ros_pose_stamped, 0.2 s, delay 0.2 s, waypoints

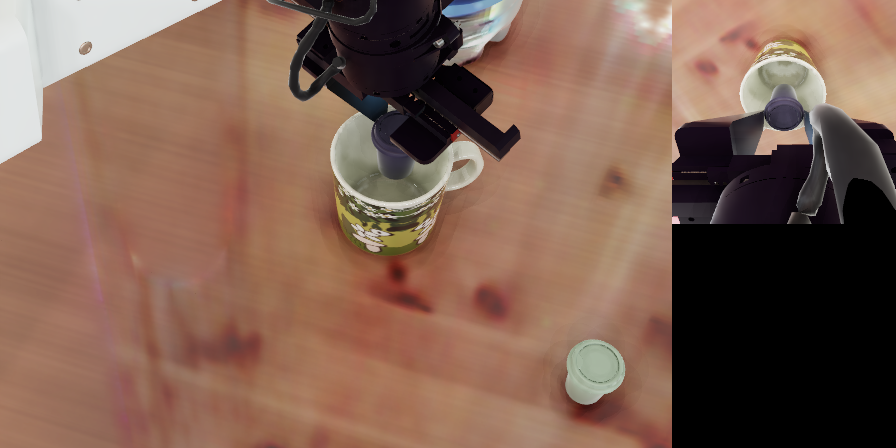R 439 -243 99, 17 -10 -98, 48 87 0, 35. Camera 67 -312 618, 49 15 -86, 29 -96 0
pose: {position: {x: 0.4386, y: -0.2428, z: 0.0995}, orientation: {x: 0.249, y: 0.963, z: -0.025, w: 0.097}}
gripper: {position: 0.0353}

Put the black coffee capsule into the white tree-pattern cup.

pose: {position: {x: 0.4419, y: -0.2441, z: 0.0890}, orientation: {x: 0.250, y: 0.963, z: -0.026, w: 0.102}}
gripper: {position: 0.0000}
